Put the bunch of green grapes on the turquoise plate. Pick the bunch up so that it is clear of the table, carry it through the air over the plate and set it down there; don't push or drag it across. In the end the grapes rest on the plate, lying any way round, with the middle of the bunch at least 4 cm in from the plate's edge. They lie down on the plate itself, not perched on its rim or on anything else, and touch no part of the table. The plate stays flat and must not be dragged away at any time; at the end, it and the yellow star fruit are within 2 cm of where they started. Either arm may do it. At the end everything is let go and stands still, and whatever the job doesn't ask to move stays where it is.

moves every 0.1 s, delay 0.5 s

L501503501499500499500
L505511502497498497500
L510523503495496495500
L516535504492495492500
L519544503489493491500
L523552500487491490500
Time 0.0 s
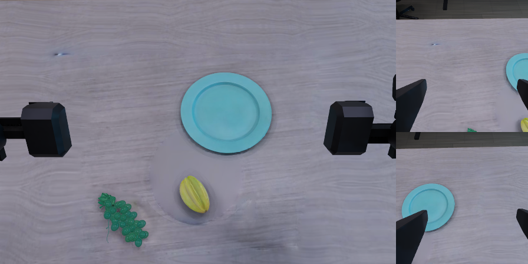C566 R563603305500566575600500500086 L438601304501563578600499499086

L526559495486489491500
L526563490485487492500
L526564484485486493500
L524565478486486495500
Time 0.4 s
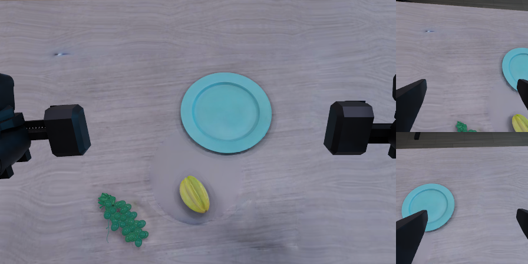C566 R563603305500566575600500500086 L444613305503571570599490506086

L522563473487486497500
L517559469488485499500
L512554467489485501500
L508548467492486502500
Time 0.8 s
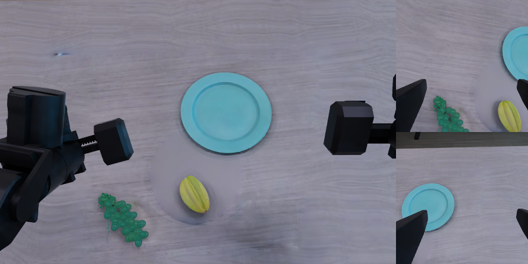C566 R563603305500566575600500500086 L454638301500584554595483527086

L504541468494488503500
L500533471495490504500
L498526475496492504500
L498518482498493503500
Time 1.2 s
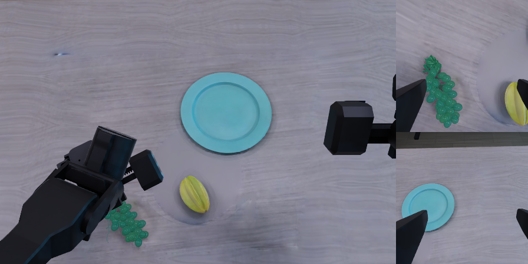C566 R563603305500566575600500500086 L462661289491592538587489548086

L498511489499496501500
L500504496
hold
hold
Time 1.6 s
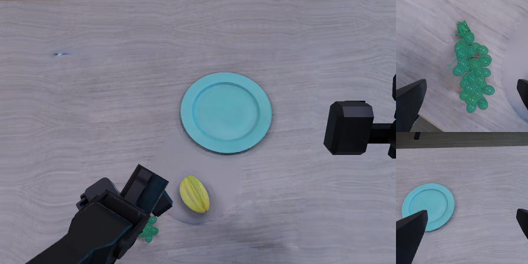C566 R563603305500566575600500500086 L462675277481594529579497561086

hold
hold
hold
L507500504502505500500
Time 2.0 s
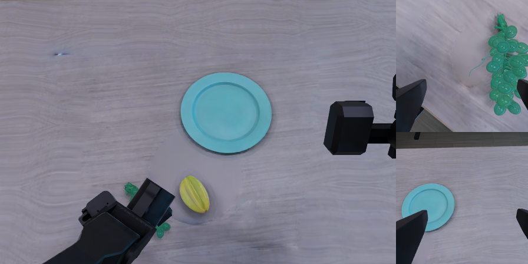C566 R563603305500566575600500500086 L462678274479594528577499564086

L520502511506515499500
L532503516509522499500
L528502513508519499500
L514501505503509500500
L502500501
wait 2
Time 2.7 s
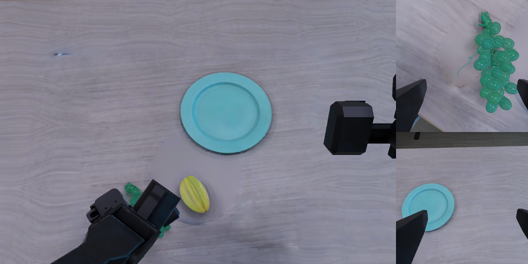C566 R563603305500566575600500500086 L469678278486592537587494549086

hold
hold
hold
hold
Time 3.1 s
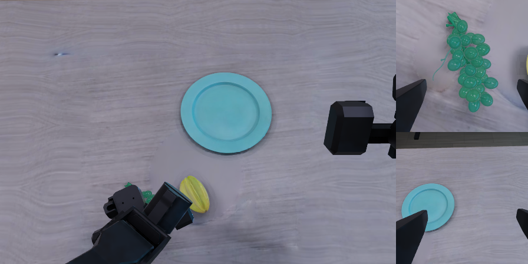C566 R563603305500566575600500500086 L472679279489591541591493541086

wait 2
L500506502
L500511506
L499513507
L497513506
L498514507
L498513506
L498513506
L498513506
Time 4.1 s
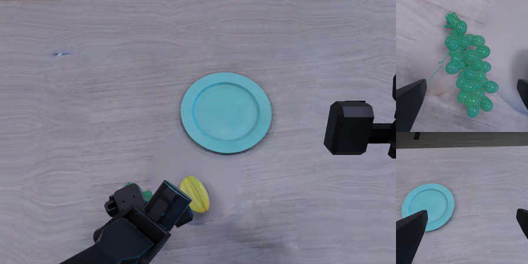C566 R563603305500566575600500500086 L472682281489591541591492542086

L498514506
L499513506
L499511506
L499509504
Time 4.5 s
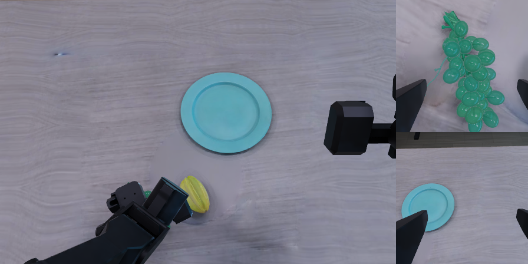C566 R563603305500566575600500500086 L471687284489591540591492542086

L500509505
L499507503501500500495
L499504502501500500495
L499502500500500500492
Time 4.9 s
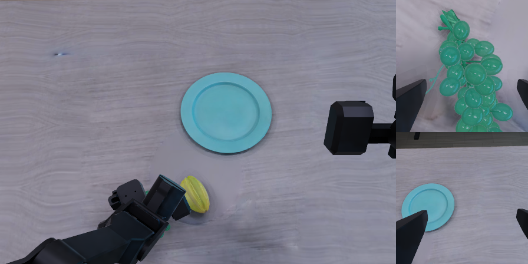C566 R563603305500566575600500500086 L471692286489591540591492542086

L499502499499500501492
L499501500500500500495
L500500501500500500492
L499500500500500500492
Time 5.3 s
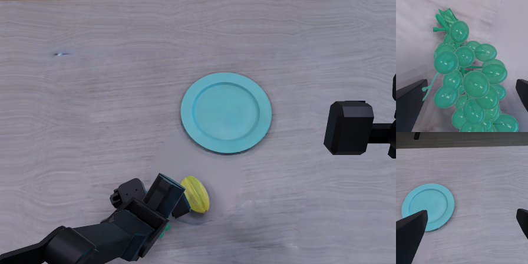C566 R563603305500566575600500500086 L471695287490590541591491541078

L500500500500500500492
L499494499500500500492
L499488499500500500492
L500485500500500500492
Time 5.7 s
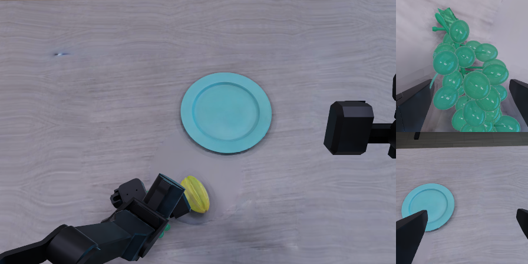C566 R563603305500566575600500500086 L470695287490591541591492541066

L500485500500500500492
L501485500500500500495
L500484501500500500492
L500487501500500500495
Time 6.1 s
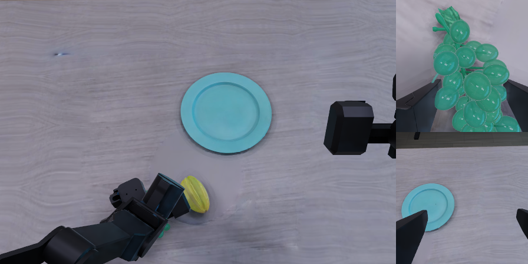C566 R563603305500566575600500500086 L470693287489591541591492541055

L500487500501500500495
L501486500501500500506
L500484500
L499485500
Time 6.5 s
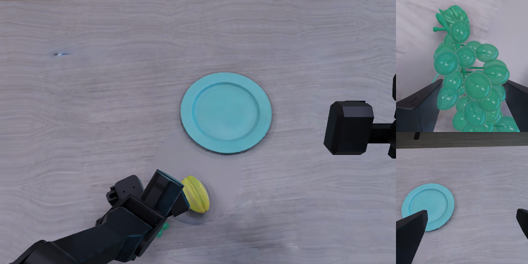C566 R563603305500566575600500500086 L470687287489591540591492541053

L500485501
L500485500
L500486500
L500493500
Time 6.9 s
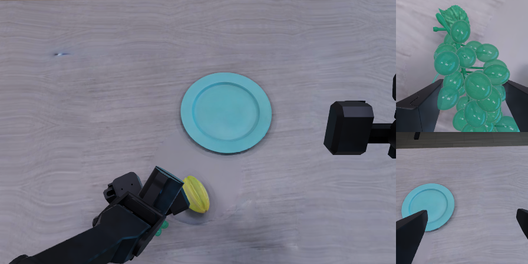C566 R563603305500566575600500500086 L470682287489591541591492541052

L501498501
hold
hold
hold
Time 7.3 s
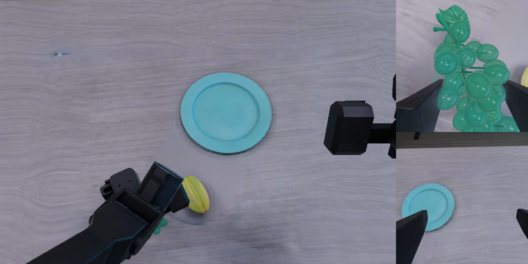C566 R563603305500566575600500500086 L470676287489591541591492541052

hold
L501499502
L505499506500502500500
L511497513500504499500
L515497519499505500500
L520495526499507500500
L524496530500509500500
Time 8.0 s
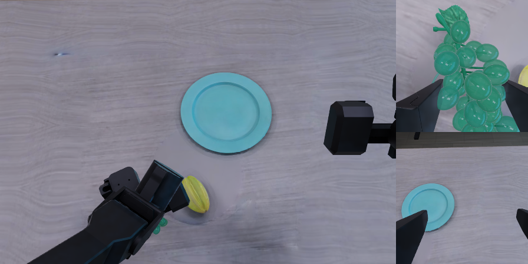C566 R563603305500566575600500500086 L470676287489591541591492541052

L527497534500510499500
L530498537500511499500
L532499540500512500500
L532501541500513500500
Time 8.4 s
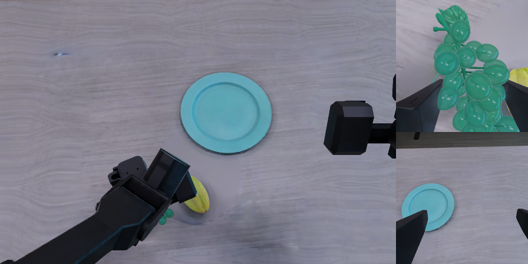C566 R563603305500566575600500500086 L476674295492591541593492535052

L533502541501513500500
L533504541502514500500
L530506540502514500500
L529507538502514500500
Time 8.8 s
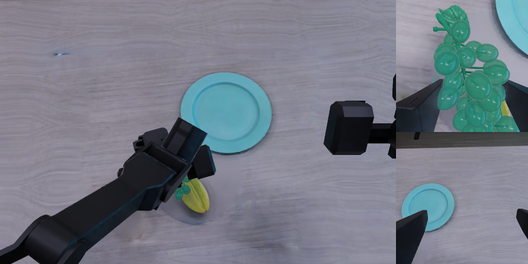C566 R563603305500566575600500500086 L488674310500591542597491521052

L528509536502514500500
L525510533502513500500
L523511529502513500500
L520511526503512500500
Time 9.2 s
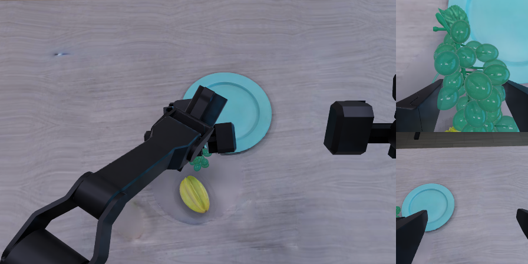C566 R563603305500566575600500500086 L500677326508590543600490501052

L517511522503511500500
L515510519503510500500
L511508515502508500500
L508506512502506500500
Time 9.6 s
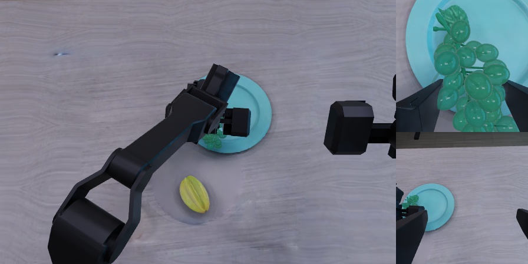C566 R563603305500566575600500500086 L510682340517589542598490483052

L506506507501505500500
L504503504501503500500
L501501502
hold
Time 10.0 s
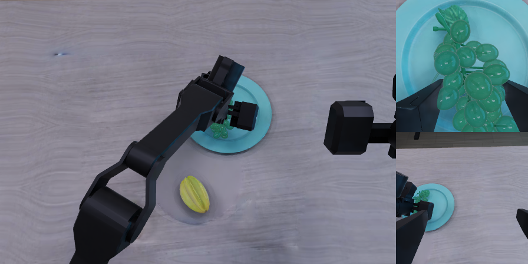C566 R563603305500566575600500500086 L516686348523587543595491469052

hold
hold
hold
hold
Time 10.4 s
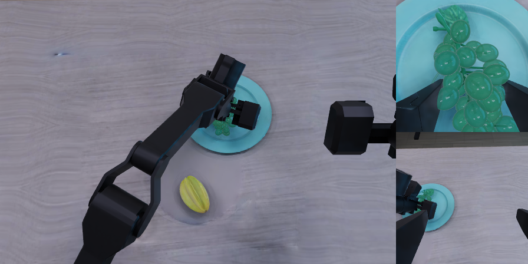C566 R563603305500566575600500500086 L518688350525587543593491464052

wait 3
L500501502
L499503504501500499500
L500504505
L499503504
L500502504501500499500
L500503504502500499500
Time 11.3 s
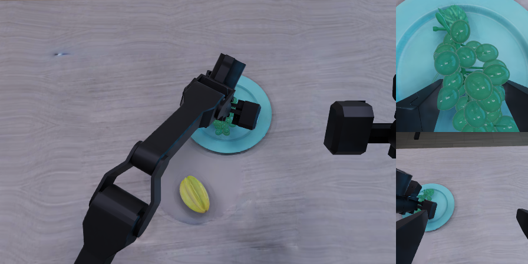C566 R563603305500566575600500500086 L518688350525587543593491464052

L500503505
L499504504501500500500
L499502505502500499500
L499502504
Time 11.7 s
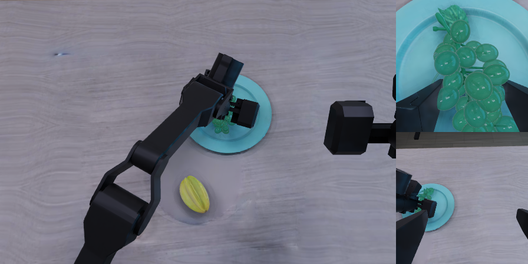C566 R563603305500566575600500500086 L517689352526586544593490465052

L500503502
L500503501
L500504500
L500503500500500500534
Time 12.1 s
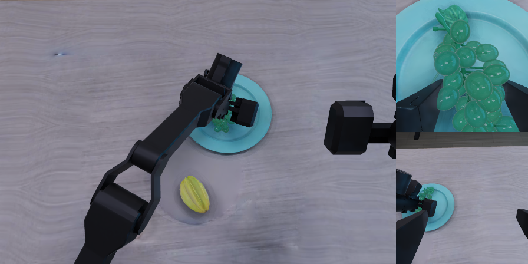C566 R563603305500566575600500500086 L517690353527585546593490464052

L500501501500500500534
L500500500500500500521
hold
hold
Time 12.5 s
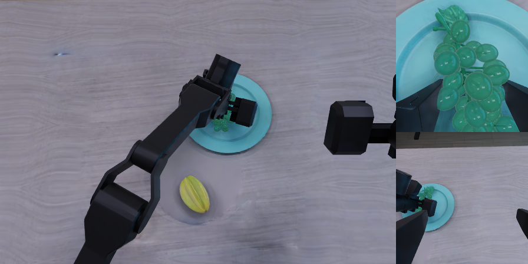C566 R563603305500566575600500500086 L517691354527584547593490465052

hold
hold
hold
hold
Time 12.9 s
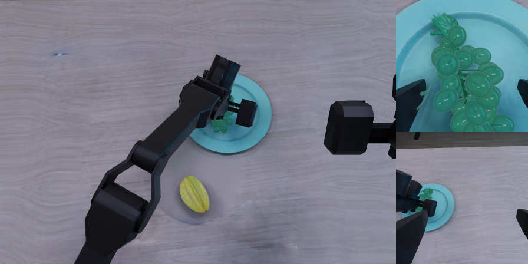C566 R563603305500566575600500500086 L517692354527584546593490464086

hold
L498495497
L496490494
L495487493
L496487493
L495488493
L496488494
L497488494
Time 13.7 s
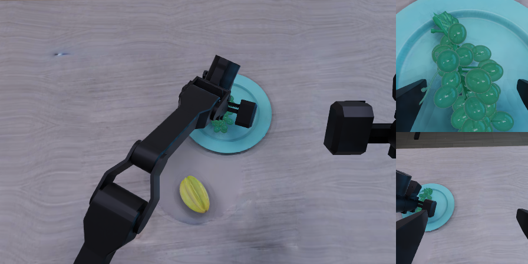C566 R563603305500566575600500500086 L516690353527584546593490464086

L496487493
L495487492
L496487493
L496488493
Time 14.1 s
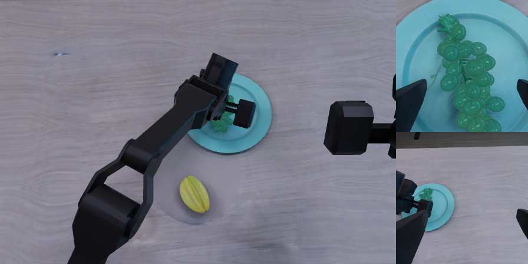C566 R563603305500566575600500500086 L515685350527584547593490464086

L496488493
L497493496
L499498499
hold
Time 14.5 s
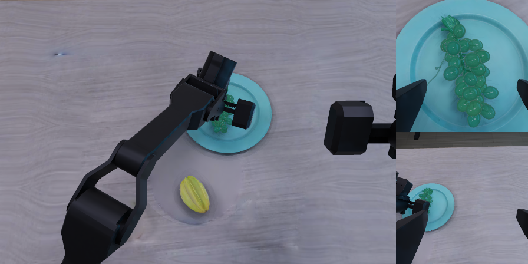C566 R563603305500566575600500500086 L513680347527584547593490464086

hold
hold
hold
hold
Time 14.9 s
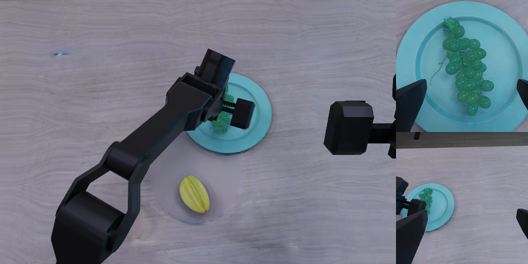C566 R563603305500566575600500500086 L512676346527584547593490464086

hold
hold
hold
hold
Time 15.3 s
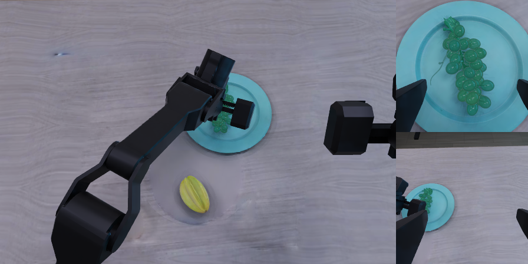C566 R563603305500566575600500500086 L512676346527584547593490464086

hold
hold
hold
hold
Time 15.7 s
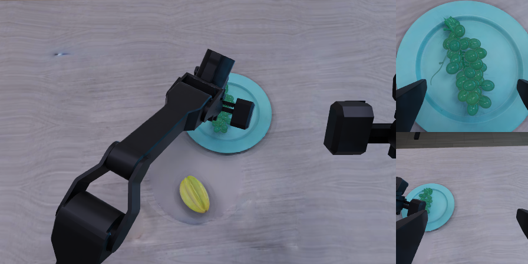C566 R563603305500566575600500500086 L512677346527584547593490465086

hold
hold
hold
hold
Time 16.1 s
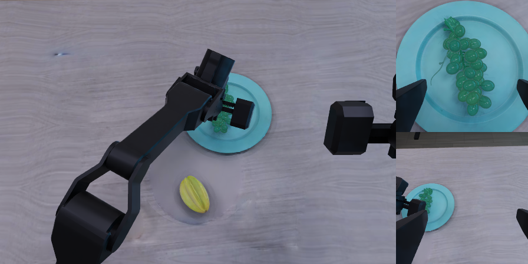C566 R563603305500566575600500500086 L512677346527584547593490464086

done
